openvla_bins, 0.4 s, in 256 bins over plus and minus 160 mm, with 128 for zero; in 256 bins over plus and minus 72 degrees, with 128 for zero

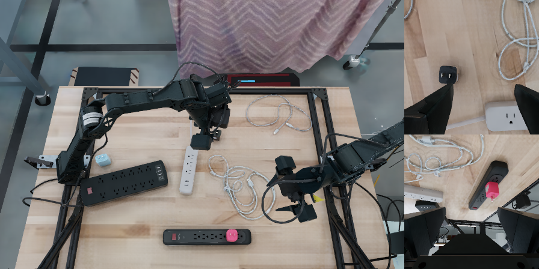R 215 183 876, -62 48 62, 26 87 -41, 71. L 34 -8 993, 34 45 83, -20 89 -40, 54. Camera 1047, 0 -42 -91

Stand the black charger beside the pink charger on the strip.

128 128 128 128 128 128 231 125 111 172 128 127 129 178
